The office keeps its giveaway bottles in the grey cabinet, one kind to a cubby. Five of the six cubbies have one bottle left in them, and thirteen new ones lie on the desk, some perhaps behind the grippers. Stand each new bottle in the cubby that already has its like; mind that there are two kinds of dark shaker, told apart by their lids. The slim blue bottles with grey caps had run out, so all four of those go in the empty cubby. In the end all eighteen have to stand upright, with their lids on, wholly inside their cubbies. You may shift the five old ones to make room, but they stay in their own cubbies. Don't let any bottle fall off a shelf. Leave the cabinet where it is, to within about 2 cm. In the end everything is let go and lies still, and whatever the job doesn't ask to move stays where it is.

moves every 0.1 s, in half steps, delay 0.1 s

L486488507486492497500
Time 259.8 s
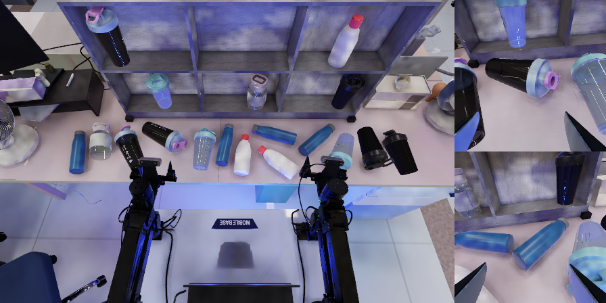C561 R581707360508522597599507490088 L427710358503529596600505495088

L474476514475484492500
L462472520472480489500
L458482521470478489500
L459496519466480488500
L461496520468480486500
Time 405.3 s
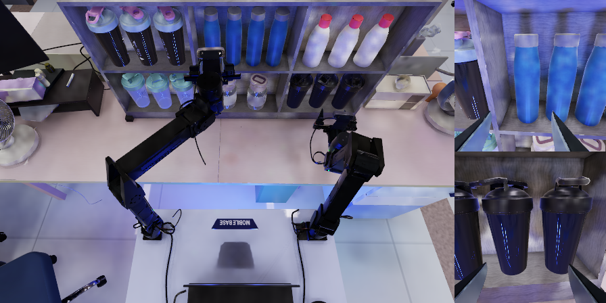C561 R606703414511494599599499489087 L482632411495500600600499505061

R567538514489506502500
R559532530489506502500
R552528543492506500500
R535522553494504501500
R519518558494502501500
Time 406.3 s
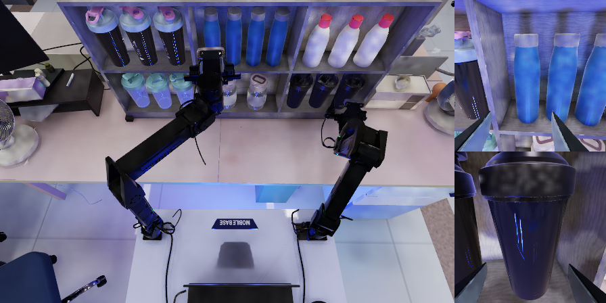C561 R622709432516500599599499484087 L482632411495500600600499505061

R507510532
R504512519
R505510515
R504510517
R504510519
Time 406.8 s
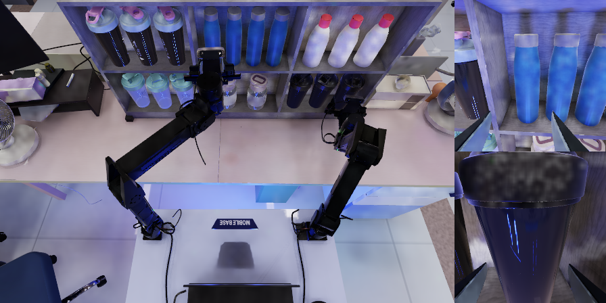C561 R624709437516500599599499484087 L482632411495500600600499505061

R504510517
R504510517
R504510517
R503510513
R503512507
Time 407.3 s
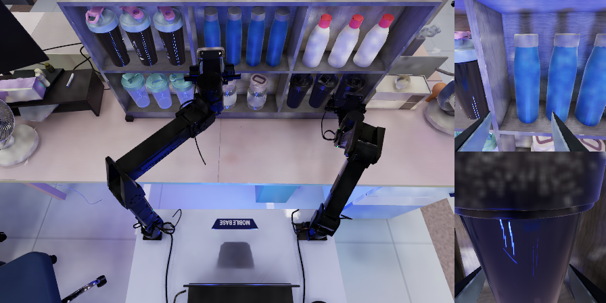C561 R624709441516500599599499484087 L482632411495500600600499505061

R501510502
R501508502
R501508502
R501508502
R500506502
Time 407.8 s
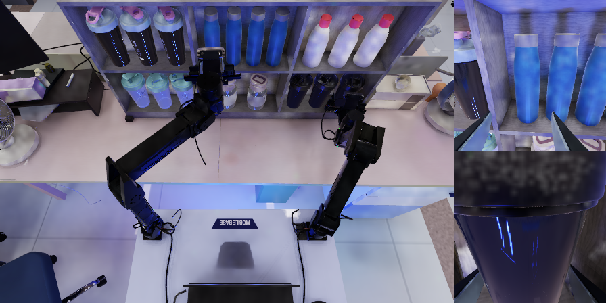C561 R624709441516500599599499484087 L482632411495500600600499505061

hold
hold
hold
hold
R500502500500500500460
R500502500500500500460
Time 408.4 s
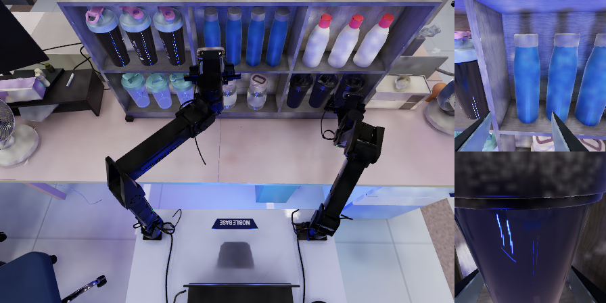C561 R624710441517501599599499483081 L482632411495500600600499505061

R500500500500500500460
R500500498500500500460
R500500498500500500460
hold
R501496502
R501490506
R499492512500502500490
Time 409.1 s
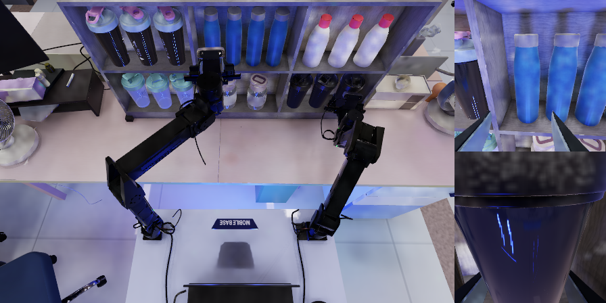C561 R624710442517501599599499483074 L482632411495500600600499505061

R501492515
R498494516502504500490
R501498515
R500498508
R500498502
